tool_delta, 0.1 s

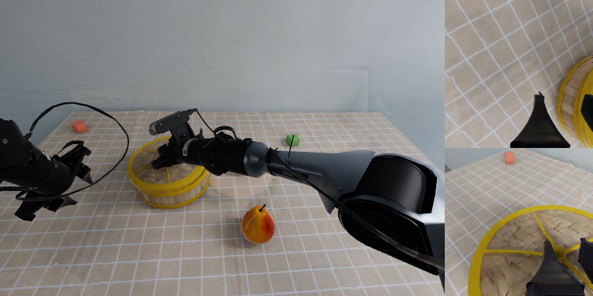R -143 379 430, -64 50 59, 68 1 73, 30. L -293 362 280, -5 91 40, 45 -34 83, 40. Camera 502, 1 66 75, 100 -2 0

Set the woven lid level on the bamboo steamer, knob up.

R494500499500498500501 L500500500500500500501
